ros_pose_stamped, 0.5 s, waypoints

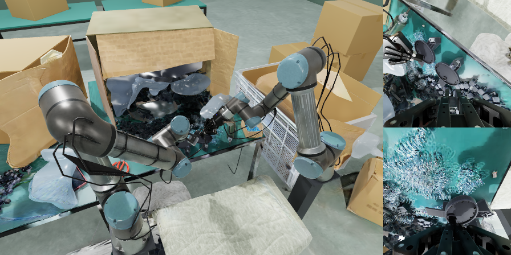R 416 -14 56, 10 70 -71, -99 14 0, 1. L 351 141 133, 56 -16 -81, -48 74 -47, 16. Camera -512 412 1005, 70 -27 -66, -36 -93 0
right_pose: {position: {x: 0.4163, y: -0.0142, z: 0.0557}, orientation: {x: -0.608, y: 0.697, z: 0.249, w: 0.289}}
right_gripper: {position: 0.0007}
left_pose: {position: {x: 0.3510, y: 0.1407, z: 0.1333}, orientation: {x: -0.314, y: 0.899, z: -0.175, w: 0.251}}
left_gripper: {position: 0.0155}

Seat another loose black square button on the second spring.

right_pose: {position: {x: 0.4162, y: -0.0143, z: 0.0559}, orientation: {x: -0.607, y: 0.698, z: 0.249, w: 0.288}}
right_gripper: {position: 0.0003}
left_pose: {position: {x: 0.3227, y: -0.0053, z: 0.0703}, orientation: {x: 0.056, y: 0.910, z: -0.004, w: 0.412}}
left_gripper: {position: 0.0004}
